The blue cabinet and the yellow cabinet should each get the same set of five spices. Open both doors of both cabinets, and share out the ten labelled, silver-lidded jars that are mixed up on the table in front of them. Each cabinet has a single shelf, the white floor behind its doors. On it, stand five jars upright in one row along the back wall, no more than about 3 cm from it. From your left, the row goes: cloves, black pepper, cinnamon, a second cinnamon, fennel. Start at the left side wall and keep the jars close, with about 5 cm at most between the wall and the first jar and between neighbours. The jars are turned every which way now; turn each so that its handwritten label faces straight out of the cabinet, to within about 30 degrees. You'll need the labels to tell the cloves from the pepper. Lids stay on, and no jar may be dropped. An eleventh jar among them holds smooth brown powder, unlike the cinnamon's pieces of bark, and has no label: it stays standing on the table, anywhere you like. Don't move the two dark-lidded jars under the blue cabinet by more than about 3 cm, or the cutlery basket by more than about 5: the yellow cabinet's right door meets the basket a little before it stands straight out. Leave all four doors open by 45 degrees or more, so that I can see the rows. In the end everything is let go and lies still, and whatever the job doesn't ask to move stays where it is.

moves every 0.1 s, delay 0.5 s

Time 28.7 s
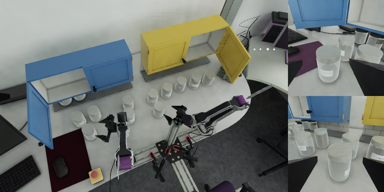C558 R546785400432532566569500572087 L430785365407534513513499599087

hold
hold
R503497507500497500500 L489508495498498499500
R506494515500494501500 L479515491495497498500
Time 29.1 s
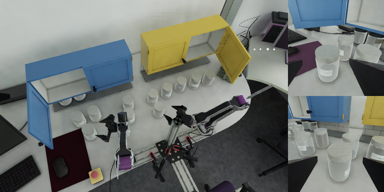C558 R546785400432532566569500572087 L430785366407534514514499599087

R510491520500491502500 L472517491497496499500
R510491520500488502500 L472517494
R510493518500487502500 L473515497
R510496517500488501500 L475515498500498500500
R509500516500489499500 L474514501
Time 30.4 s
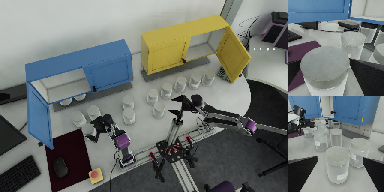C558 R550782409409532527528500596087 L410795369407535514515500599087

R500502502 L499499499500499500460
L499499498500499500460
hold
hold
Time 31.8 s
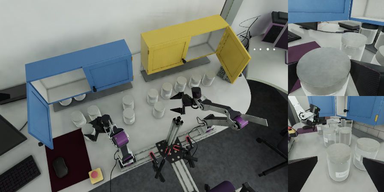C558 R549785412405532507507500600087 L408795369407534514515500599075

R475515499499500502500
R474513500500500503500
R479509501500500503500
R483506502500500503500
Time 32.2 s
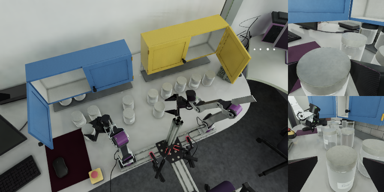C558 R539790410404528505506501600087 L408795369407534514515500599075

R491503502
R496500500
R499500499500500501460
R499498499500500501460
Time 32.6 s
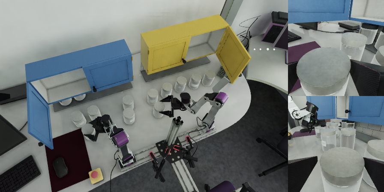C558 R530794411403524506506501600087 L408795369407534514515500599075

R499499499500500501460
R499499498500500500460
R499499498500500500460
hold
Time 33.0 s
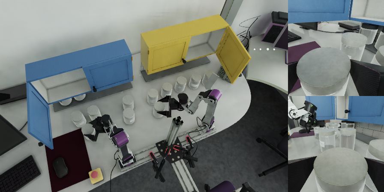C558 R528795412403522506507500600077 L408795369407534514515500599075

hold
hold
hold
R504485506501502502490 L499488501501500501490
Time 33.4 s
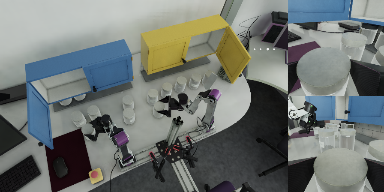C558 R528795412403522507507500600077 L408795369407534514515500599075

R508469512502504503490 L497476501503500502490
R524462524503510504490 L493459502504502503490
R536461532504514504490 L490449502504505503490
R547464538504519503490 L487442503504507503490
R552463540504521502490 L485438504503508503490
R554460542505521502490 L480441510502510503490
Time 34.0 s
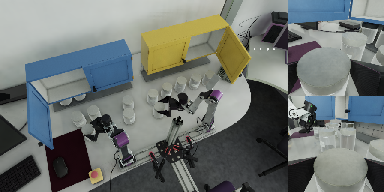C558 R530793413403524508509502600077 L408793368407535513514501599075

R554458542505521502490 L477445516502511502490
R553458542505521502490 L472456523501512501490
R553460540504520501490 L469463528501513500490
R551465540502520500490 L464475534500513500490
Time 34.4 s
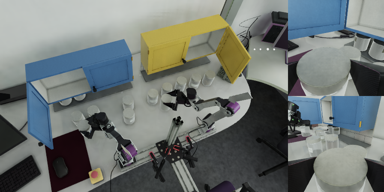C558 R543783424406523527528502596077 L405779370409535522523500597074

R550469542502520500490 L462483538500513500490
R548473546502520500490 L461491541500513500490
R546476549501521500490 L460495542499512500490
R543483553500521500490 L460496542499512500490
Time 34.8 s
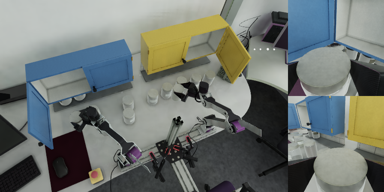C558 R564771438417523551553501585077 L397761377414534538540500592074

R540485556500521500490 L460495543500513500490
R539487559501521500490 L460495543500512500490
R538488560502521500490 L461496544500511500490
R538489561502521499490 L464500546500508500490
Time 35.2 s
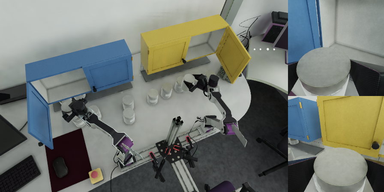C558 R583761453433522571573501568077 L385754392423534554557499582074

R538488562502521499490 L466504548500506500490
R538487562502521500490 L470508544500503500490
R539486562503521500490 L474508541
R539486562503521499490 L477508535
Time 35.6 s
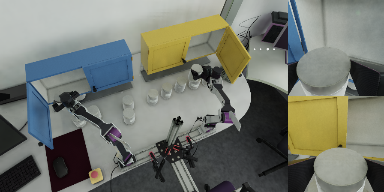C558 R601757476460524589592502540077 L370750411435533568572499569074

R539487563502521499490 L479505532
R530490565502517500490 L481504530
R522493568502512500490 L483505528
R510498565502506500490 L488510522500500499490
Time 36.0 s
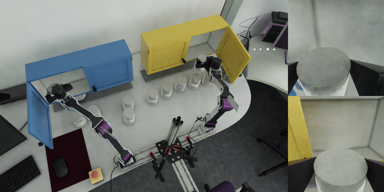C558 R616755498489524596599501512077 L358752425437534570575499567074

R502500561 L492514517
R498500553 L496515511
R499499547 L499513506
R500500538 L501507504
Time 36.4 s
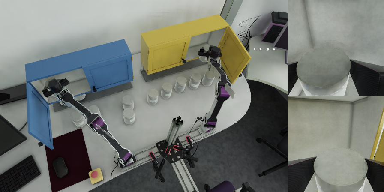C558 R629752521513523596599500487077 L351752435437533570575499567074

R500503532501501500490 L501503503
R500507519 L502501503
R501509509 L502501503
R501503503 L502502503
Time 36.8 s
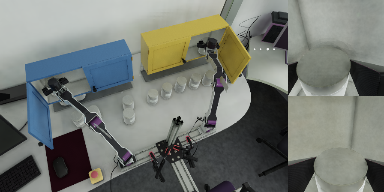C558 R630755541514524596599500486077 L348757439438535570574499567074

L502502503
L502501503
L502501502
L501502502
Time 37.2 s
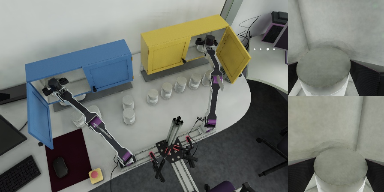C558 R630758549514524596599501485077 L348757439438534570574499567074

hold
hold
R501493499501500499514 L502493499500500500514
R501487498501500499512 L503486498500500501514
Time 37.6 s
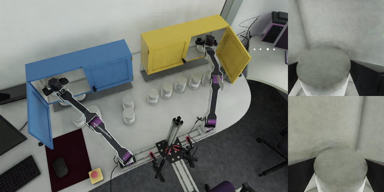C558 R630758550515523596599501485077 L348757439437534570574499567074

R500484494501500500510 L507484491499500500513
R500485491499500500500 L511481483
R498489483 L521485471499500500500
R497493476 L529491464
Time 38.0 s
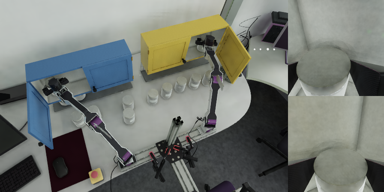C558 R630758550515523596599501485077 L348757439437534570574499567075

R495498467 L540497464498502499500
R494498462 L549500469498505499500
R492504458498498500500 L559507473498508500500
R491510457497498500500 L566512476498511500500
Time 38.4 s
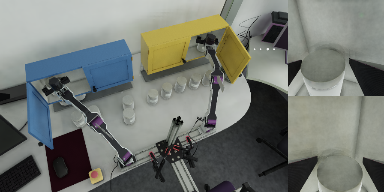C558 R630752547515521597599501485087 L354753436439535571575499566087

R490519453497497500500 L570516478498512499500
R488524450496496499500 L569516477498512499500
R489528448496496499500 L568514477498512499500
R488527448497496500500 L568514478497512499500
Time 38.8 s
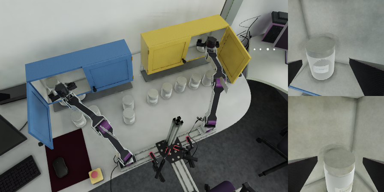C558 R628751534515522596599501485087 L370755424443538573579499561087

R488526448497496500500 L568514477497511500500
R488526448496496500500 L568515476497511500500
R488526448497496500500 L569514475497512500500
R488526448497496499500 L568513475497512500500
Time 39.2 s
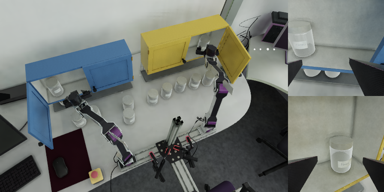C558 R624757517511524596599500488087 L396763417458542581588498547087

R488527448497496499500 L568512473497511500500
R488526448497496500500 L568512472497511501500
R488525448497496500500 L568512472497511501500
R489525449497496500500 L569511472497511500500
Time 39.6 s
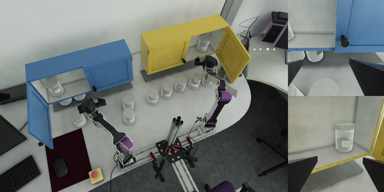C558 R620765501508526596600501492087 L419769409469545584594499535087

R490522453498496500500 L568512471497512500500
R491521456498497500500 L567511471497512500500
R493518464498498500500 L556511474497510500500
R494515470498498500500 L547509478498509501500
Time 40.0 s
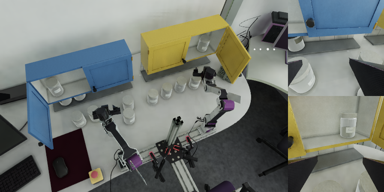C558 R615775480503529596600500497087 L448776398484551585598500518087

R497512479 L528507484498504501500
R498510485 L516506488498502500500
R499507492 L505503494
R499504496 L501502497
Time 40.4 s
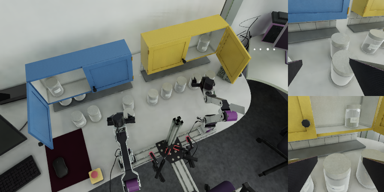C558 R611782464499531595600500501087 L472781388496557582600499506087

R500503498
R500504498
R500504498
R500504498
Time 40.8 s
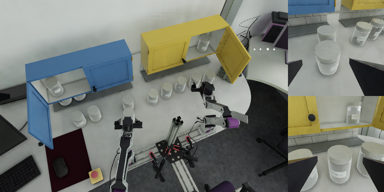C558 R610784458498530595600500502087 L479784383498558581600499503087

R500503499
hold
hold
hold
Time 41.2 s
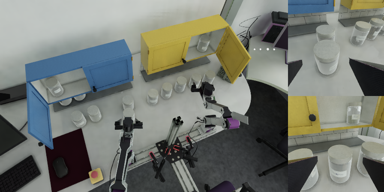C558 R610784458498531595600500502087 L479784383498558581600499503087

hold
R500508512498500500500 L498510509498499501500
R500516525497500499500 L497520518496499501500
R500519534 L497527525495500500500
R499518536499500500500 L498528527496500500500
R499515537 L498524528
R499516536501500499500 L499522529498500500500
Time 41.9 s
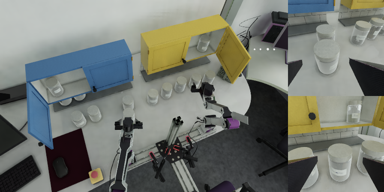C558 R610786459498532595600500502087 L479784384498558581600499503087

R499511530502500499500 L500515526500500500500
R499508524502500500500 L500511522501501500500
R500503514 L500505513
R500499508 L500502506
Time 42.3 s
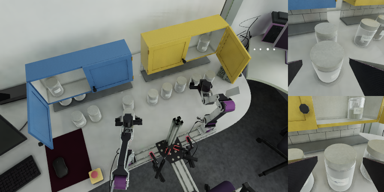C558 R609792471497533594600501502087 L478791394497559580600500504087

R501498504501500500460 L501500502500500500460
R501496503502500500460 L501498503501500500460
R501497503501500500460 L501498502501500500460
R501497502501500499460 L501498502501500500460
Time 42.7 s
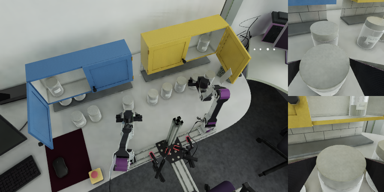C558 R609796480498532595600500502087 L478796401497559581600500503087

R501497502501500500460 L501498502501500500460
R500497502 L501499502
R500498501 L501499501
hold
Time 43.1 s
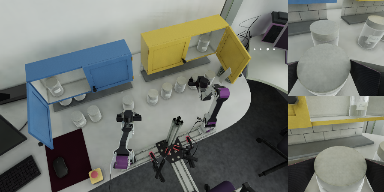C558 R609796480497532595600500503077 L478796401497559580600500504075

hold
hold
R503480506503500500490 L508490503500502499490
R506461511505499500490 L516480505501504499490
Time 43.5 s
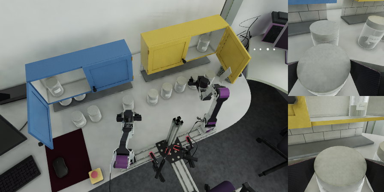C558 R609796480498532595600500502077 L478796402497559581600501504075

R510440527506493499490 L536482510501510500490
R512432539506488499490 L552491513501513500490
R514430547505486500490 L566500516499516500490
R512432548503484499490 L571504519498518500490
R509437547502484499490 L574502522499518500490
R507440546501484499490 L573502522499517500490
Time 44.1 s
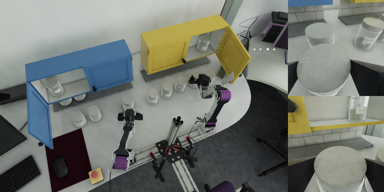C558 R610787484492531595600500508077 L484791404501558581600500498075

R496456545500486500490 L573502522500517501490
R488469546500489500490 L573502523500518501490
R479489548499494500490 L573503523500518500490
R472502552499497500490 L571503523499517500490
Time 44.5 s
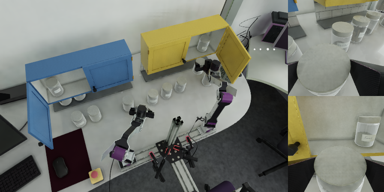C558 R614764501471530591595500531077 L510791410519558579597499477075

R471508548 L563504521499515501490
R475507543 L556504519499513501490
R482507536499500501490 L540509514499509501490
R485506531 L528511510499507501490
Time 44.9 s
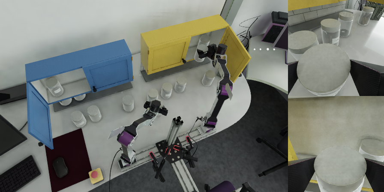C558 R612750518458529586590499544077 L537790418537558573590499455075

R491511518 L513517504499504502490
R495515508499500500490 L504519500
R498509502 L500513499
R498502500 L499506499
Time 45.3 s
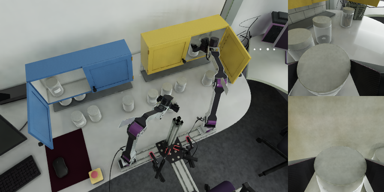C558 R604754533457531585589500545077 L557791424548558566581499442075

R498500499
R498500499
R498500499
R498500499
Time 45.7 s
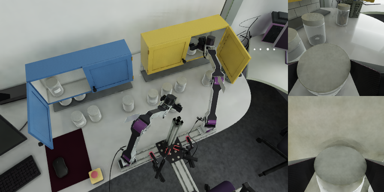C558 R602758539457531585589501545077 L562796426550559564579500438075

hold
hold
hold
hold
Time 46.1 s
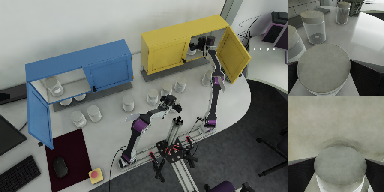C558 R602758540458531585590501545077 L562797425550559563579500438075

hold
hold
R502492499501500500514 L499495499500500499514
R504484497501501500512 L498490498500500499514
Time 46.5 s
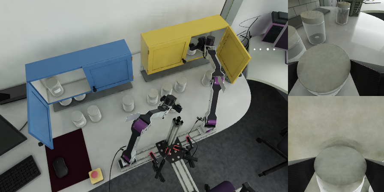C558 R602758539457531585590501545077 L562797425550559563578500438075

R510481489501501500510 L497483496500500499512
R514482481500501500500 L495481494
R520492468 L491478491499498500500
R524500458497501499500 L487476489499497500500
R519508460496508498500 L481483490501492500500
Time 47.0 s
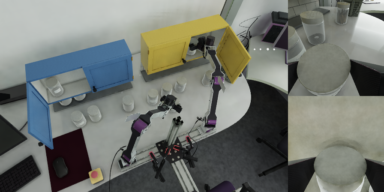C558 R602757539457531585590500545086 L562795425551558564578500438086

R513510467495515498500 L476491492502488499500
R506519470492523498500 L468501493503482498500
R506525471490529498500 L463505493505478498500
R507526471489531499500 L460505494507476498500
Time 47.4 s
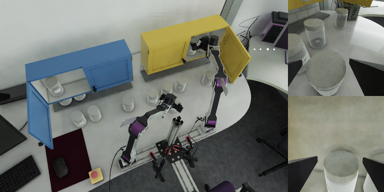C558 R605751531458530586590500544087 L560788423551558564579499438087

R511525472489532500500 L460505494507475498500
R512525473489532501500 L461505495507476499500
R513526474489532502500 L463505495507477500500
R513527475489532504500 L469505496506481500500
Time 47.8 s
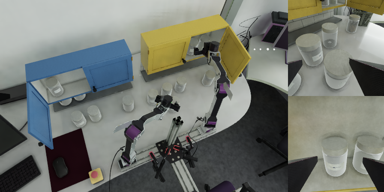C558 R612754518483537591598500518087 L549784422537553576590500456087

R514526476490533505500 L475505497505485500500
R515527477490533505500 L483505497503489501500
R515528476489532506500 L488505498501492501500
R516528475490532507500 L495505498500496501500
